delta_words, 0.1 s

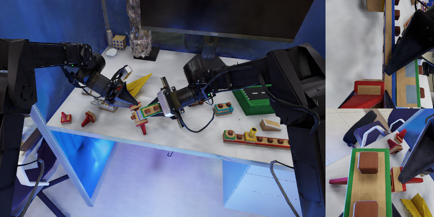R -25 466 457, -90 43 -10, -38 -62 68, 31. L -86 458 475, 83 54 -17, 44 -80 -41, 31. Camera 536, 2 71 71, 100 -3 0

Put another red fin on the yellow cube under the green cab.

R left 1 down 1 near 1 tipaway 0 close 31 L right 1 down 5 near 9 tipnear 1 cw 2 tipleft 2 close 31
